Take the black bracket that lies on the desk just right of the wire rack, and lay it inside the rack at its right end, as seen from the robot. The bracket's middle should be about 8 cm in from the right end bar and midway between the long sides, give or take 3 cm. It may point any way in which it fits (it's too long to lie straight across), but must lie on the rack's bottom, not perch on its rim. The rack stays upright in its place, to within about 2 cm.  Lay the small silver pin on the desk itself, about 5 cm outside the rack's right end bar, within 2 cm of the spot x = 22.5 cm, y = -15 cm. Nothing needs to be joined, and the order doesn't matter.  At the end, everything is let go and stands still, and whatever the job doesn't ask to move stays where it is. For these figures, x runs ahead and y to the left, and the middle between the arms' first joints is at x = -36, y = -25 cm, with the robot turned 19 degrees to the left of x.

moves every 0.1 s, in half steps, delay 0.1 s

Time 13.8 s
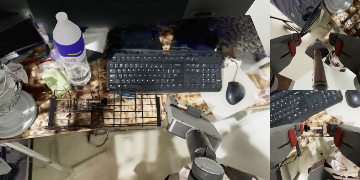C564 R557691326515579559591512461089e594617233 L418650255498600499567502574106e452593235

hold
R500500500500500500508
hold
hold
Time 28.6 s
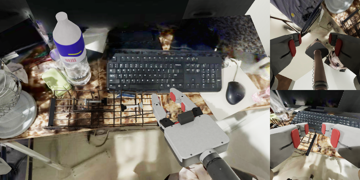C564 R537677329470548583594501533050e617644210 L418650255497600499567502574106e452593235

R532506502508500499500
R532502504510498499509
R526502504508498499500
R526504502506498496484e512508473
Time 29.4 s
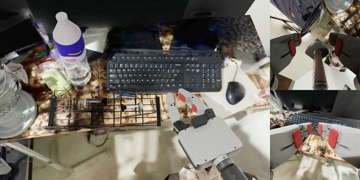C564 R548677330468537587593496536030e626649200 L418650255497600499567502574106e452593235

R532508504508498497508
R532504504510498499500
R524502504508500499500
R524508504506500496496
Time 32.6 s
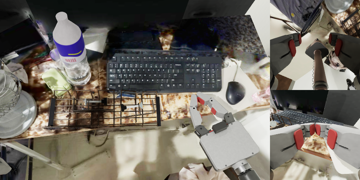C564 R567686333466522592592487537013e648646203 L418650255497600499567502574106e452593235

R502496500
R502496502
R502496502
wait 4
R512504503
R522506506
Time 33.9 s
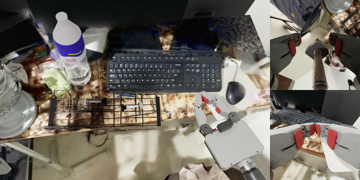C564 R573687335466521592592487537013e653644206 L418650255497600499567502574106e452593235

R527510510
R527508510
R516504505
R508512503
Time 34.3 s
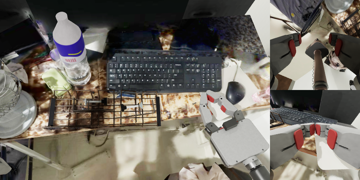C564 R578688337466521592592487537013e656642208 L418650255497600499567502574106e452593235

R506522502
R504516502
R500508500
R500506500
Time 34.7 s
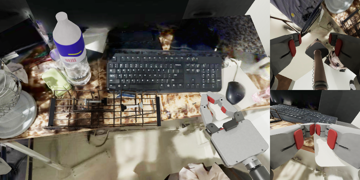C564 R579692337466521592592487537013e655641209 L418650255497600499567502574106e452593235

R500506500
R494504502
R490504503
R486500505e491498515
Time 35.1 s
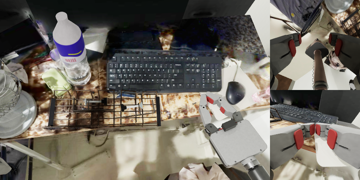C564 R578693337466521592592487537013e654641210 L418650255497600499567502574106e452593235

R483498507e489498515
R482500503502496500500
R478500496
R476500492500496498500
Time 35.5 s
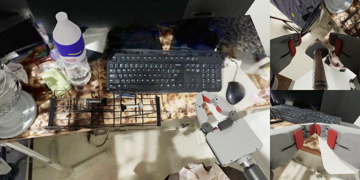C564 R575693338465521591591486538012e653641213 L418650255497600499567502574106e452593235

R473500490500494500500
R480498495
R480500495500496500500
R476500492500494500500
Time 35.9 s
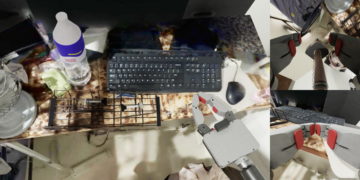C564 R570692336462520590590486541012e652641213 L418650255497600499567502574106e452593235

R480500493
R478500492500496500500
R474500492498496500500
R478500492500496500500
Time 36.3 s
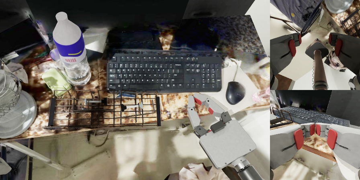C564 R565692335459521589589486544012e651641214 L418650255497600499567502574106e452593235

R480500493500496500500
R480500495
R482500493500496500500
R486500495
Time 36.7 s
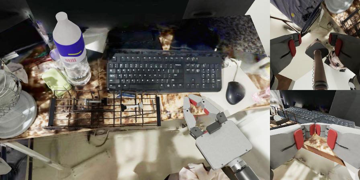C564 R561692333457520588588487546012e650641215 L418650255497600499567502574106e452593235

R488500497500496500500
R486500495
R486500495e494504494
R488500497500498500500
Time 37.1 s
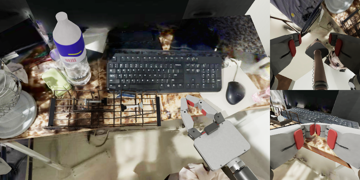C564 R558692332455520587587487548012e649641215 L418650255497600499567502574106e452593235

R490500495
R492500497
R492500497500498500500
R492500497
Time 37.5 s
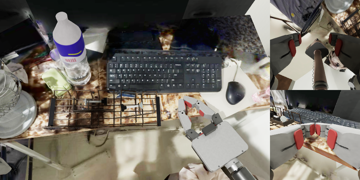C564 R556692331454520586586487549012e648642215 L418650255497600499567502574106e452593235

R494500498
R494500498500498500500
R494500498
R494500498e497504492
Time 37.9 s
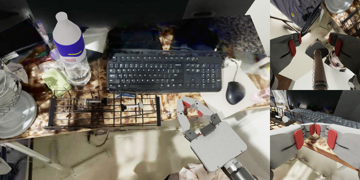C564 R555692331453520586586487550012e648642215 L418650255497600499567502574106e452593235

R494500500
R494500500
R496500498500498500500
hold
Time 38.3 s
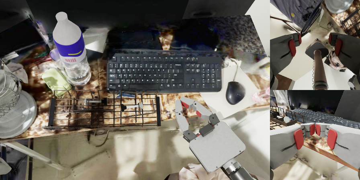C564 R554692330452520586585487551012e647642215 L418650255497600499567502574106e452593235

R498500500
R496500500
R496500500
R496500498
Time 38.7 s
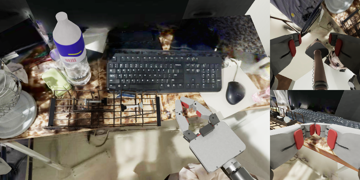C564 R553692330452520585585487551012e647642215 L418650255497600499567502574106e452593235

R496500498500498500500
R496500500
R496500500
hold
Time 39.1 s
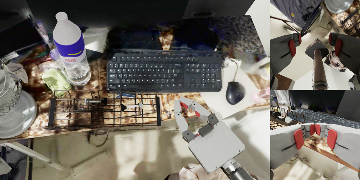C564 R553692330451520585585487552012e648642215 L418650255497600499567502574106e452593235

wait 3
R506490502
R514480503
R514484503
R508482501500500500540
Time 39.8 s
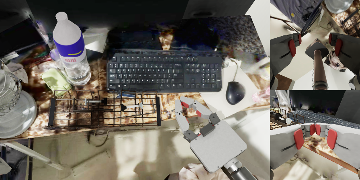C564 R554690330451520585584486552012e649642214 L418650255497600499567502574106e452593235

R502476500500500500540
R502472500500500500517
R502472500
R502472500
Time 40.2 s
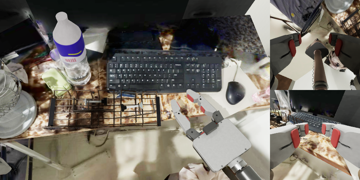C564 R554684330451521585584486552049e652642212 L418650255497600499567502574106e452593235

R502482500500500502509
R502482500500500502536
R500476500500500500536
R500472500500500500512
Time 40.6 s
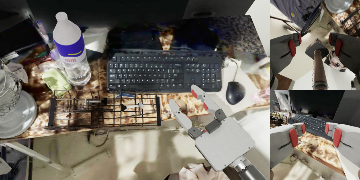C564 R554679330451520585584486552093e653642210 L418650255497600499567502574106e452593235

R500486500
hold
hold
hold
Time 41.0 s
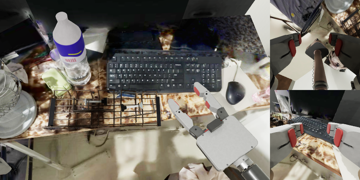C564 R554677330451520585584485552086e653643208 L418650255497600499567502574106e452593235

R500500500500500502505
hold
hold
R500500500498500500506
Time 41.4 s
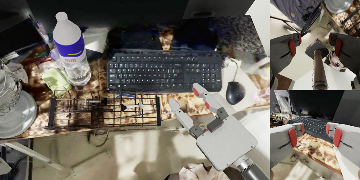C564 R554678330451520585584487552090e653643208 L418650255497600499567502574106e452593235

hold
hold
R500500500500500500508
hold
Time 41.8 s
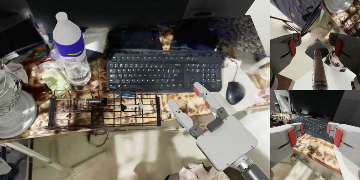C564 R554678330451521584584487553091e653643208 L418650255497600499567502574106e452593235

hold
R500500500500500500508
hold
hold
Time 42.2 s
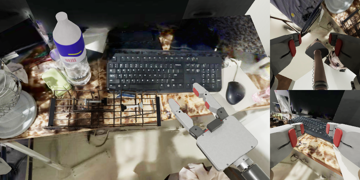C564 R554678330451521584584487553086e653643208 L418650255497600499567502574106e452593235

R500500500500500500507
hold
hold
R500500500500500500506
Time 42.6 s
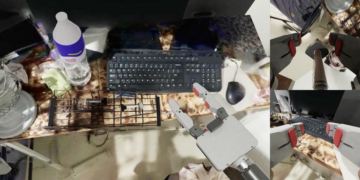C564 R554678330451521584584487553093e653643208 L418650255497600499567502574106e452593235

hold
hold
hold
hold
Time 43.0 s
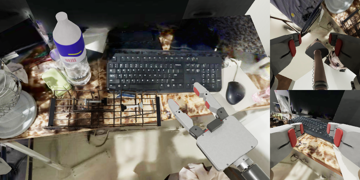C564 R554678330451521584584487553086e653643208 L418650255497600499567502574106e452593235

hold
hold
hold
R500500500500500500506
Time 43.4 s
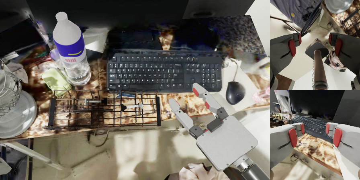C564 R554678330451521584584487553089e653643208 L418650255497600499567502574106e452593235

hold
hold
R500500500500500500508
hold
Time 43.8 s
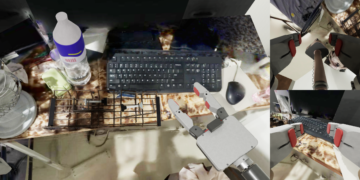C564 R554678330451521584584487553090e653643208 L418650255497600499567502574106e452593235

hold
R500500500500500500509
hold
hold
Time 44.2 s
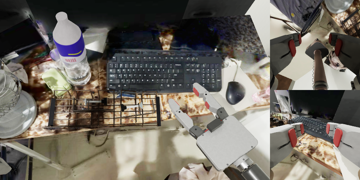C564 R554678330451521584584487553087e653643208 L418650255497600499567502574106e452593235

R500500500500500500507
hold
hold
R500500498500500500505
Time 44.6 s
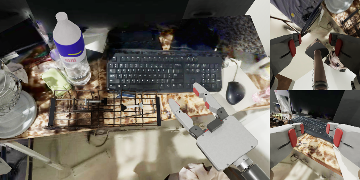C564 R554678330451521584584487553093e653643208 L418650255497600499567502574106e452593235

hold
hold
R500500500500500500505
hold
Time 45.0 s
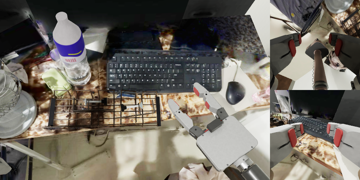C564 R554678330451521584584487553086e653643208 L418650255497600499567502574106e452593235

hold
hold
hold
R498500500500500500505
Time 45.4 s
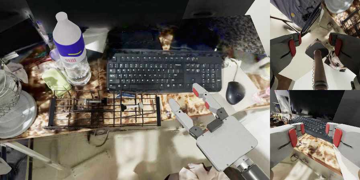C564 R554678330451521584584487553093e653643208 L418650255497600499567502574106e452593235

hold
hold
R500500500500500500507
hold
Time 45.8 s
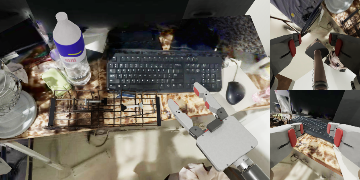C564 R554678330451521584584487553090e653643208 L418650255497600499567502574106e452593235

hold
R500500500500500500508
hold
hold
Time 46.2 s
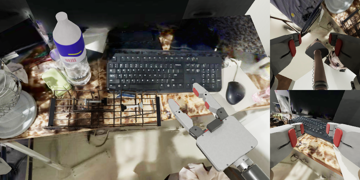C564 R554678330451521584584487553087e653643208 L418650255497600499567502574106e452593235

R500500500500500500508
hold
hold
R500500500500500500508
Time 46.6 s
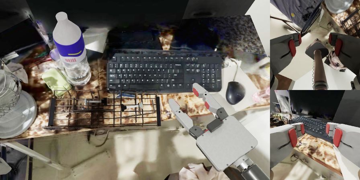C564 R554678330451521584584487553093e653643208 L418650255497600499567502574106e452593235

hold
hold
R500500500500500500505
hold
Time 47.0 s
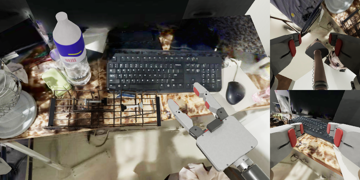C564 R554678330451521584584487553086e653643208 L418650255497600499567502574106e452593235

hold
hold
hold
R500500500500500500505
